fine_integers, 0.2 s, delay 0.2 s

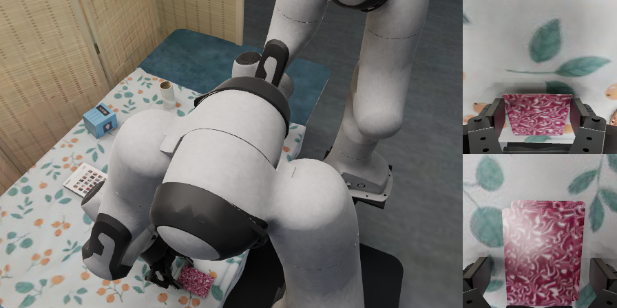R 345 -250 14, 0 0 -100, -62 -78 0, 79. L 310 255 24, -56 1 -83, 0 -100 -1, 52. Camera 69 491 926, 25 -56 -79, -92 -40 0
34498,-25013,1382,-29633,10358,-34,7927,30968,25454,2390,-29908,-4,9211,5237

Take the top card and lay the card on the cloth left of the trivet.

34546,-24998,1692,-29634,10358,-34,7905,30834,25377,2188,-29906,10,9187,4202
